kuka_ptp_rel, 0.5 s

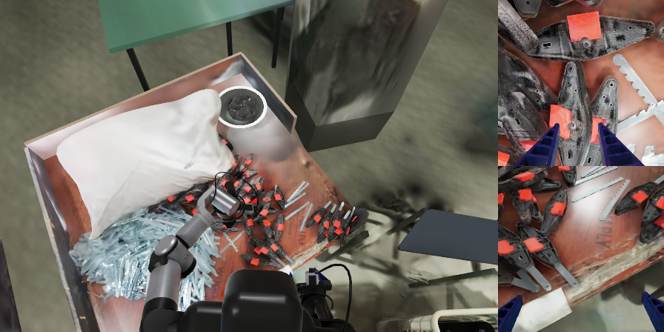R joints 48 -20 14 -142 -7 30 -87, 238 -217 136, 80 12 -59, 14 -99 -2, 103. L joints -61 21 -41 -53 50 79 139, 465 90 69, 5 -13 -99, -99 -12 -3, 36. Camera 48 4 1377, 47 1 -88, 4 -100 1

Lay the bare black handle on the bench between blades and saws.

L: PTP_REL {A1 -1.24, A2 0.25, A3 -4.42, A4 2.14, A5 4.08, A6 -4.60, A7 0.40}
L: GRIP(37.0)
